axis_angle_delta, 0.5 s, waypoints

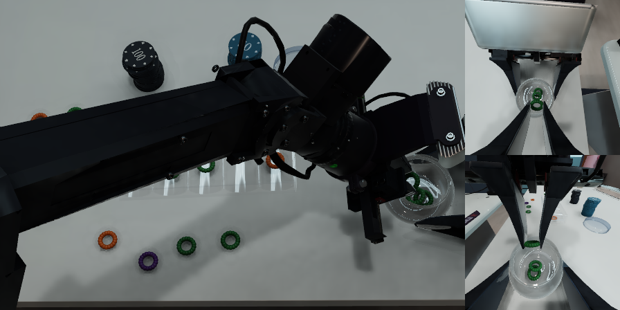R 291 -156 24, 1 94 -35, 100 -1 0, 74. L 287 -130 60, -1 -65 -76, -100 -2 3, 20. Camera 5 3 685, 45 6 -89, 0 -100 -7

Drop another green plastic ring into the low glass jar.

right position: 0.0 0.0 0.0; rotation: -0.04 0.95 -0.30 0.4; gripper: 3.3
left position: 0.3 -1.5 -0.2; rotation: -0.83 -0.55 0.07 2.1; gripper: 0.0
